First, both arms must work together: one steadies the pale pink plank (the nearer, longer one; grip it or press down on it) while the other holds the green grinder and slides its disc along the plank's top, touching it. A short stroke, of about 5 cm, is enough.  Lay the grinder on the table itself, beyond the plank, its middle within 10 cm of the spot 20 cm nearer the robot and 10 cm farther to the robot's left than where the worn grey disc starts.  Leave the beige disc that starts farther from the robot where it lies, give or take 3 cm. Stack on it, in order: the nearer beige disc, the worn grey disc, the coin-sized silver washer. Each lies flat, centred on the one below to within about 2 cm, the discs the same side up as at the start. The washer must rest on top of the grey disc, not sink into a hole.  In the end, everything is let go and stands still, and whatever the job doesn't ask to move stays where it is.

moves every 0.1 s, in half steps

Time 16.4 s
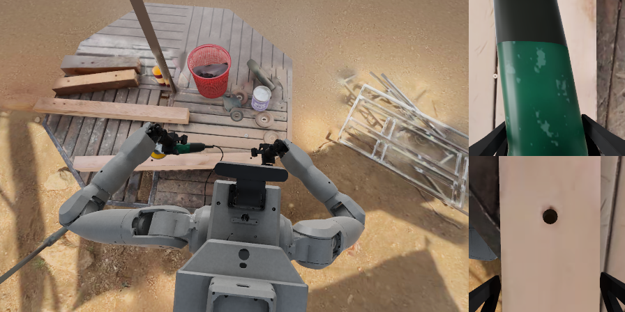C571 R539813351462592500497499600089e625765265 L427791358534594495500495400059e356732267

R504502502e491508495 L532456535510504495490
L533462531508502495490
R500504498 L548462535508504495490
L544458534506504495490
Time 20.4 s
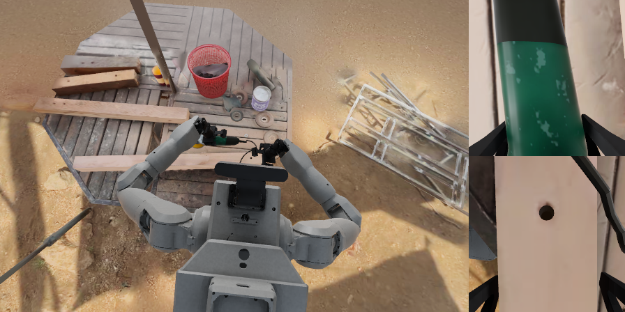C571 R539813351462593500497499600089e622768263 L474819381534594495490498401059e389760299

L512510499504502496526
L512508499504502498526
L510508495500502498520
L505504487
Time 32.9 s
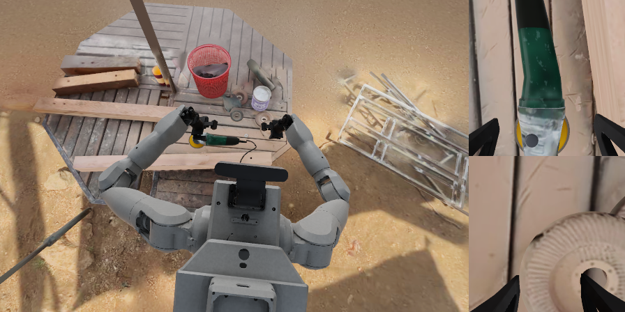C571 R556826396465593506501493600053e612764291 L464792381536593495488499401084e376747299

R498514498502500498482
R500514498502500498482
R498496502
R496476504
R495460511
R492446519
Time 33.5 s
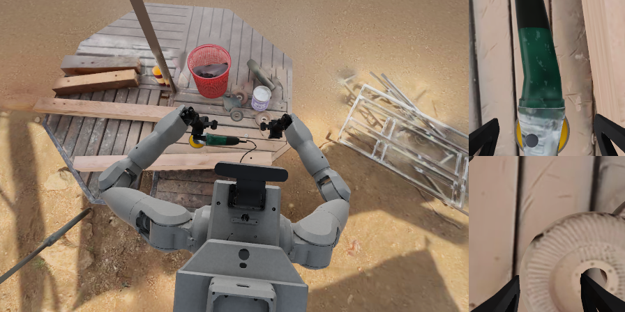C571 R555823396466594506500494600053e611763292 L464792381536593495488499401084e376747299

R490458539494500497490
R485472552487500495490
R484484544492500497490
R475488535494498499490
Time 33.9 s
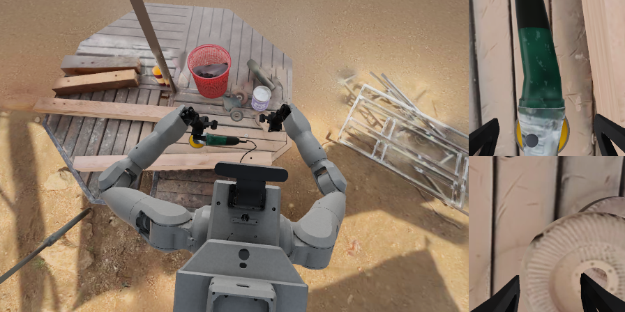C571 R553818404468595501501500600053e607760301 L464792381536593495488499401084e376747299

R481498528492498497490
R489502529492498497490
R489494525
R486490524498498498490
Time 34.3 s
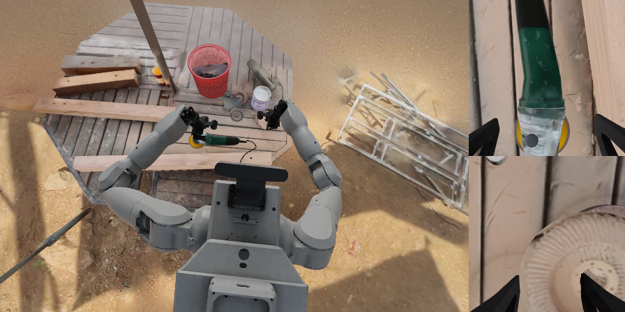C571 R552819408469595496501505600053e602758307 L464792381536593495488499401084e376747299

R490496519496498498490
R494498519
R490496515496498498490
R490496515
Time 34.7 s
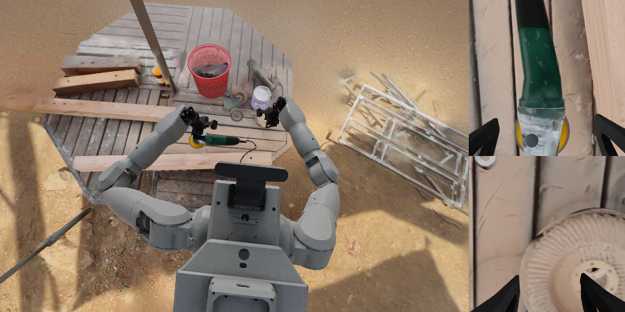C571 R551819411470595493501508600053e598756311 L464792381536593495488499401084e376747299

R490496517496498498490e487480528
R493496513e496482521
R497490510
R499490506
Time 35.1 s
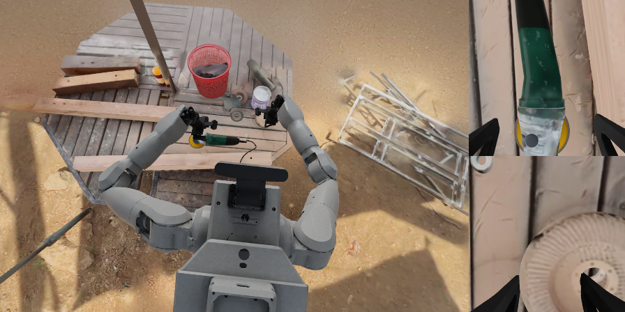C571 R550820412471595490501510599053e597754314 L464792381536593495488499401084e376747299

R498494504
R498496502
R498496502
R498496502
R498496502
R498496502
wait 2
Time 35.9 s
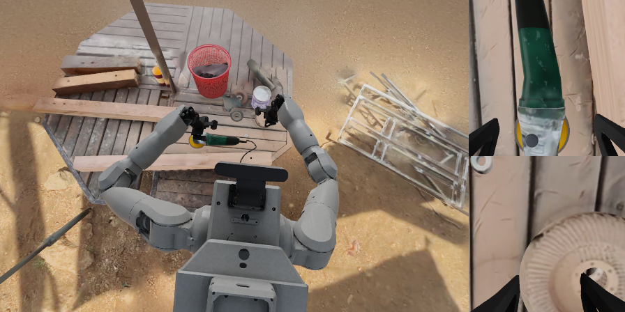C571 R550819412471595491500510600053e597754314 L464792381536593495488499401084e376747299

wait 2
R500510502502500496490
R502518502503500494490
R502520504503500494490
R500522500
R500522498
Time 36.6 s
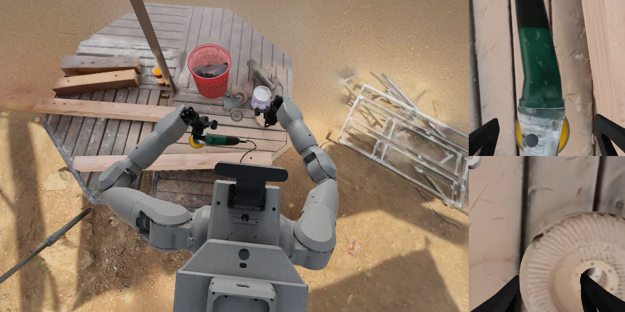C571 R550821413473596492501508600053e596754315 L464792381536593495488499401084e376747299

R500520498
R502514498
R502510498
R502508498502500498514
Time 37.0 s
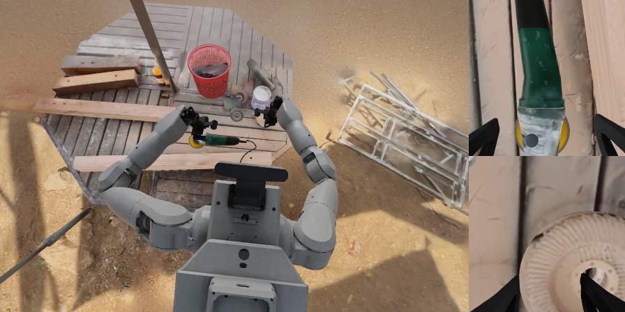C571 R550823413473596493501508600053e595755315 L464792381536593495488499401084e376747299

R502506498502500498511
R502506498500500498509
R502508496
R504506498
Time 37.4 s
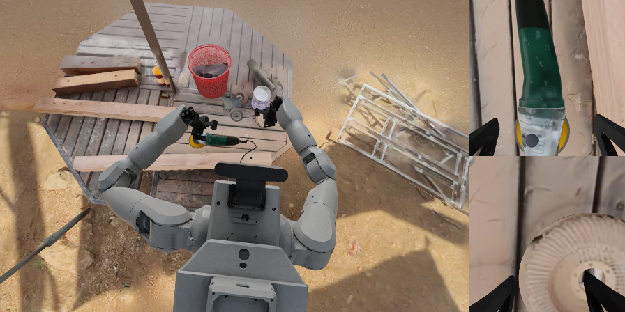C571 R550823414473596493501507600062e595755315 L464792381536593495488499401084e376747299

R504506496
R504496496
R504484496
R504472496
R506464497
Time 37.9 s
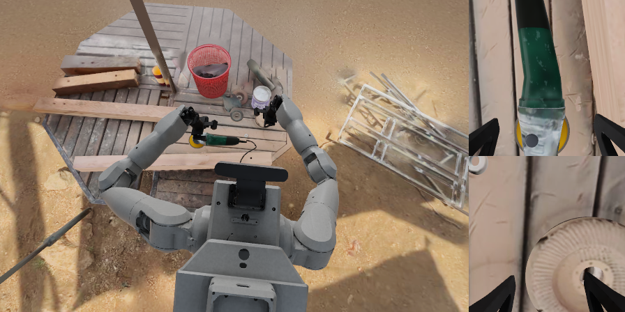C571 R549819413473596493500507600062e597754315 L464792381536593495488499401084e376747299

R494446499500504500500
R482434500502506502500e527478505
R457454509505512506500e507488507
R442478518507516509500
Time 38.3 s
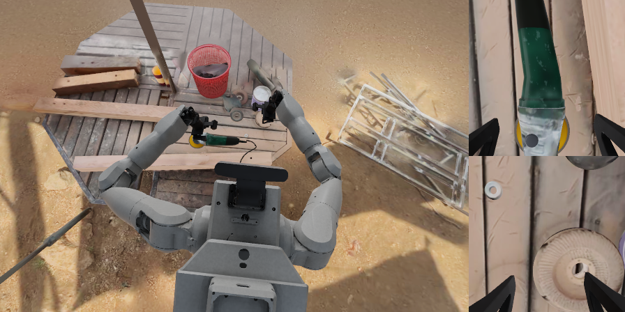C571 R544807415470595497506505600062e599751315 L464792381536593495488499401084e376747299

R427498518505516512500
R445510498499508506500
R446510502501508506528
R441504516503514510528
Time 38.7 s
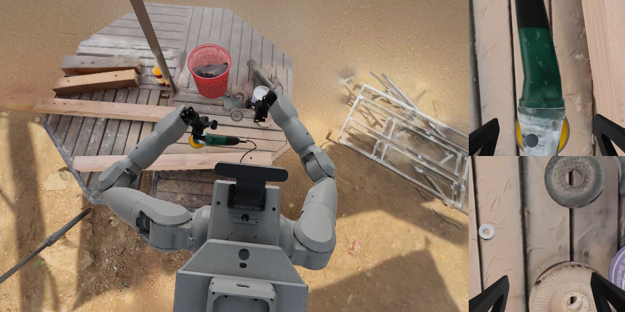C571 R532807417465594502513503599080e593754316 L464792381536593495488499401084e376747299

R432500523503518512516
R449504509501510506500
R445504510501508506500
R442502522503514510500
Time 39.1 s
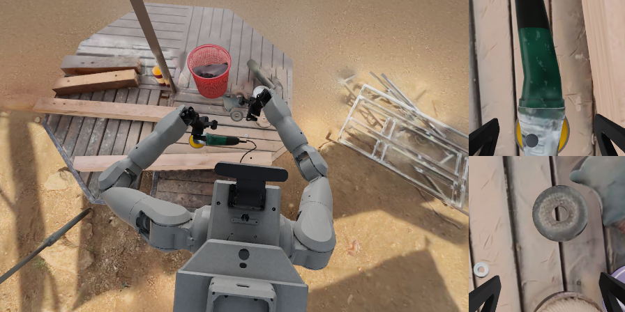C571 R522806422459591508522501598088e586756318 L464792381536593495488499401084e376747299

R437502529505518510500
R451504511501510506500
R447508512501508508500
R444512524503514510500
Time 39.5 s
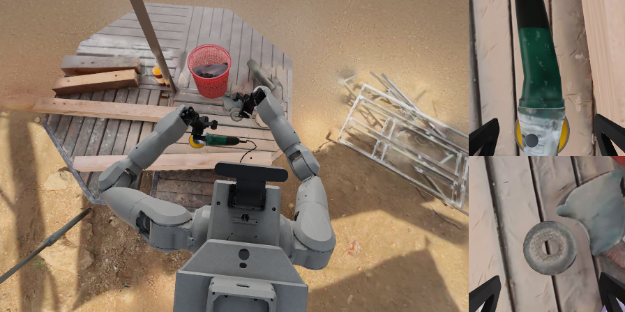C571 R511805427455588515530499595088e578757319 L464792381536593495488499401084e376747299

R450518525501514508500
R462534504498506504500
R480540498
R496546496
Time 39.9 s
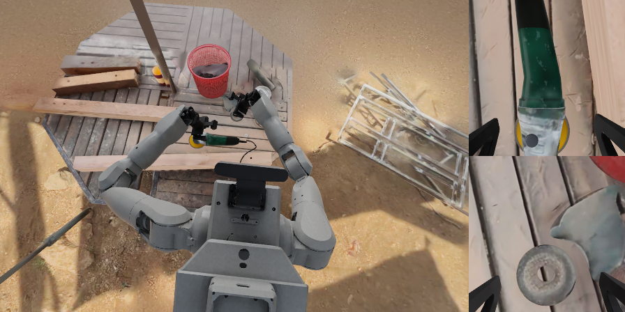C571 R505810430453586518534499594088e570758319 L464792381536593495488499401084e376747299

R506542497
R502532496
R498524496
R496522496
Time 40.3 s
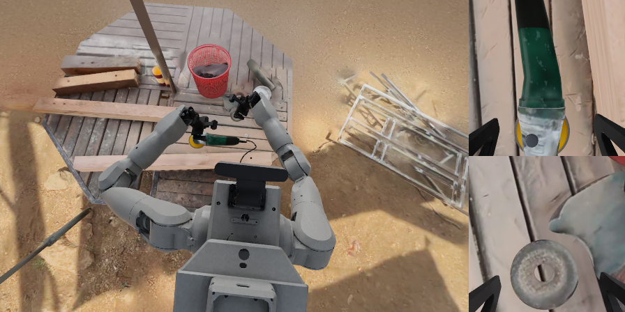C571 R506815430453587518535499594088e569759319 L464792381536593495488499401084e376747299

R498522496
R500522496
R500524496
R500520496
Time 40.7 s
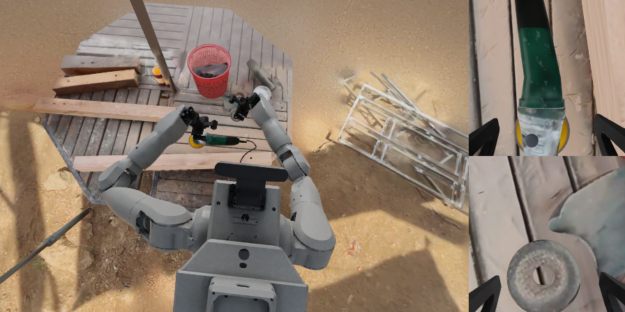C571 R506818430453587518535499594088e568759319 L464792381536593495488499401084e376747299

R498512496
R500508496
R500508496
R500508496
R500506496
R500506496
R500506498
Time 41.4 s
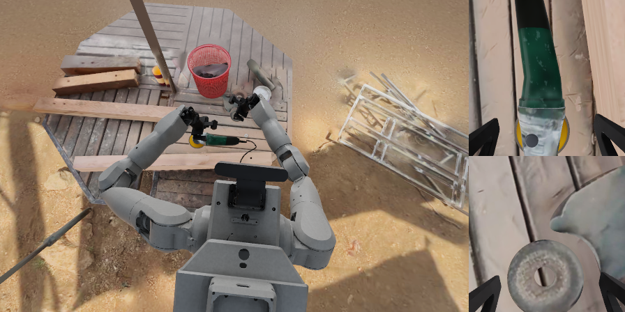C571 R506819429453587518535499594088e567760318 L464792381536593495488499401084e376747299

R502506498
R500504498
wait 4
R500514498
R502528496
R501532494
R501532494
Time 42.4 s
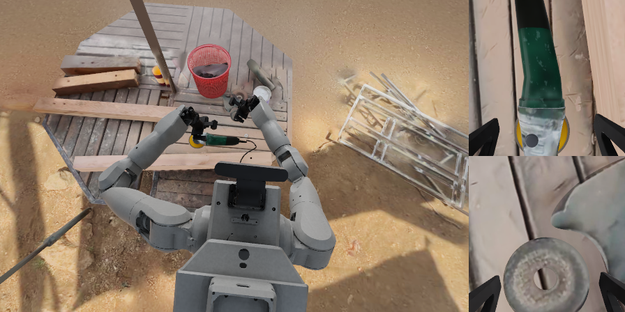C571 R506823429454587518535499594088e566760318 L464792381536593495488499401084e376747299

R500522498
R500516498
R498512500
R498512500
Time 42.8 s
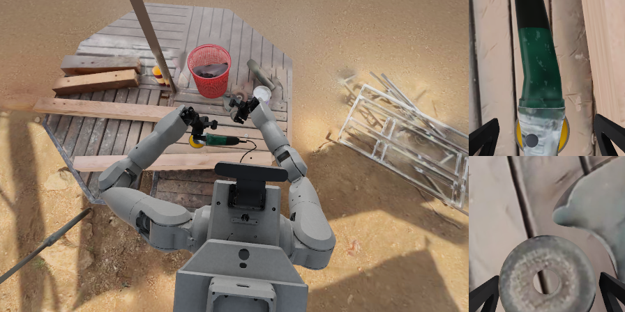C571 R506826429453587518535500594089e565760318 L464792381536593495488499401084e376747299

R500514500
R500516500
R500518500
R500520498
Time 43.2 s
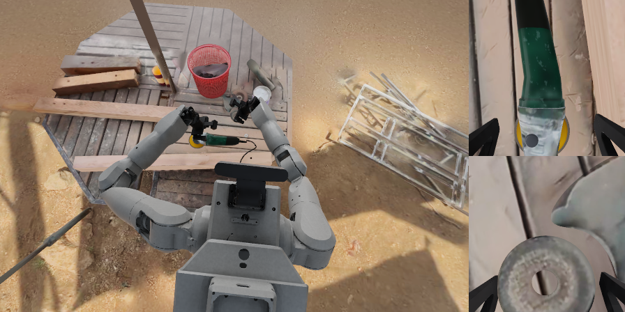C571 R506826429452586517534501594089e565760318 L464792381536593495488499401084e376747299

R500520498
R500522498
R500522498502500498477
R500522498502500496477
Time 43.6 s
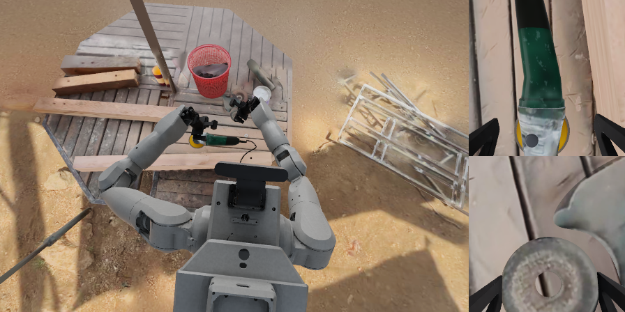C571 R505826429450585516534502594080e564760319 L464792381536593495488499401084e376747299

R502522500504502496486
R504522500504502496487
R504522500504502496487
R504502500504502496490
R504482500504502496490
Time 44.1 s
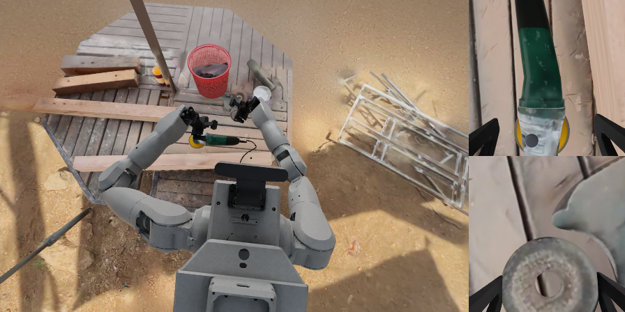C571 R505826429451586517534501594080e565760318 L464792381536593495488499401084e376747299

R504468496
R504452500
R507466505
R507484505
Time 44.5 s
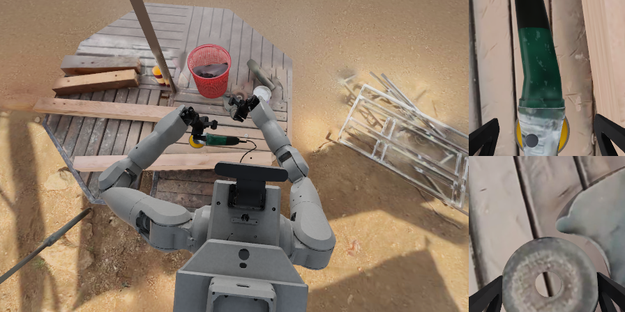C571 R505821428452586518534500594080e567761318 L464792381536593495488499401084e376747299

R506496503
R504498502
R504498502
R506500501
R504500500
hold
hold
R504498502
R504498502
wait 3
R508478499
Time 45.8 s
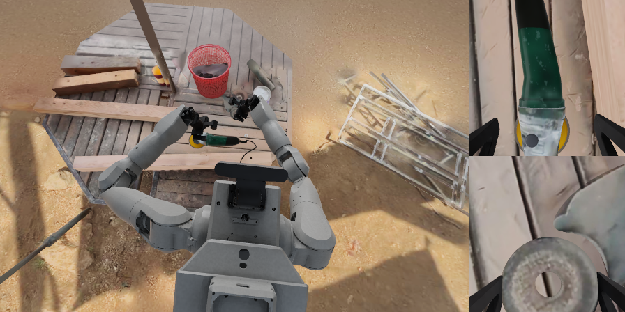C571 R505820428453586517534500594080e568760318 L464792381536593495488499401084e376747299

R514454499
R538450494
R561458492
R561476492
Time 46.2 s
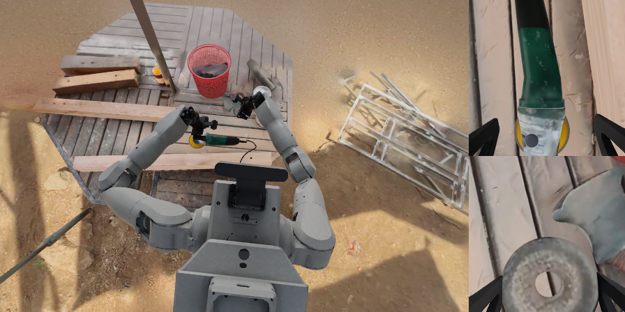C571 R512811427452586518534499594080e576760316 L464792381536593495488499401084e376747299

R567494487
R568504481
R566502477
R573502484
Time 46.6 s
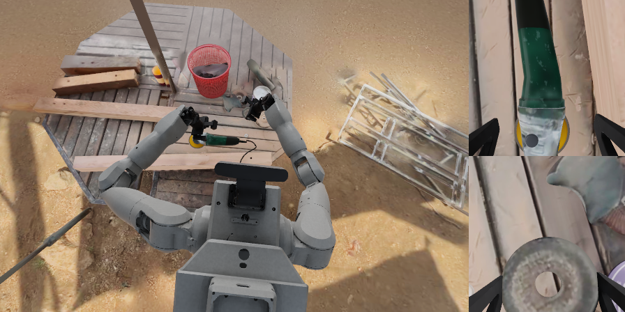C571 R525811424453587517534500594080e586762312 L464792381536593495488499401084e376747299

R577500488
R571500489
R571500490
R570502493
